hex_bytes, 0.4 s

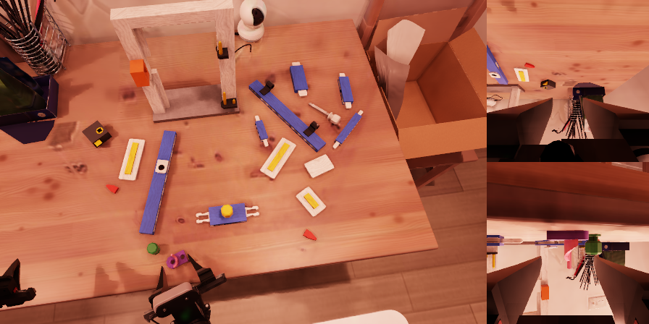R -141 715 66, -39 43 81, -90 -1 -43, 59. L -422 582 50, -13 65 75, -99 -1 -16, 38. Camera 752, 0 91 40, 100 0 0

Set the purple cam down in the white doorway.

86D7FC8728058007F1520800800800800800800901
